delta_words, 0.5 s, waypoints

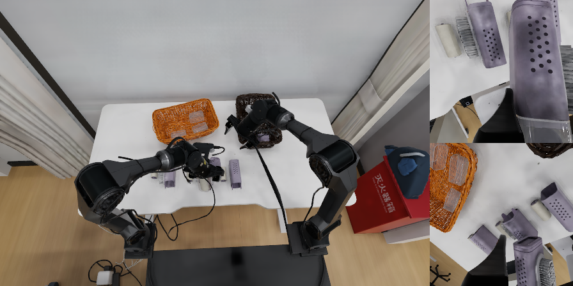R 86 791 474, -36 93 5, 70 30 -64, 75. L -11 829 333, 29 96 6, 94 -27 -22, 65. Camera 1014, 1 87 50, 100 -1 0

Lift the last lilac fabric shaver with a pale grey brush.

R right 1 down 4 near 2 tipnear 1 tipright 2 close 1 L left 19 down 10 away 18 tipaway 17 cw 11 tipleft 14 close 41
